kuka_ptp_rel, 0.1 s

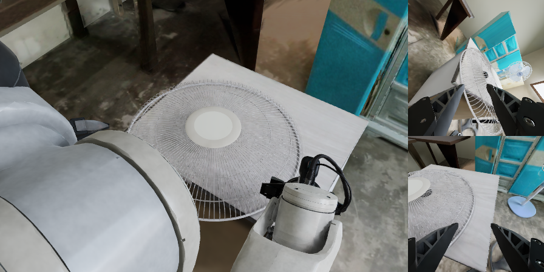R joints -104 -68 90 -108 7 44 19, 421 -216 87, 67 25 -70, 35 -94 0, 67. L joints 119 -105 -130 -100 -23 38 -55, 287 241 70, 88 -37 -30, 4 -56 83, 45. Camera -32 -323 758, 51 40 -76, 62 -78 1

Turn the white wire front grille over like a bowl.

R: PTP_REL {A1 -1.00, A2 0.51, A3 0.31, A4 -0.65, A5 0.01, A6 -0.64, A7 0.42}
R: GRIP(69.6)
L: PTP_REL {A1 0.82, A2 -0.86, A3 0.14, A4 1.20, A5 -1.77, A6 -0.75, A7 -1.03}
L: GRIP(46.9)
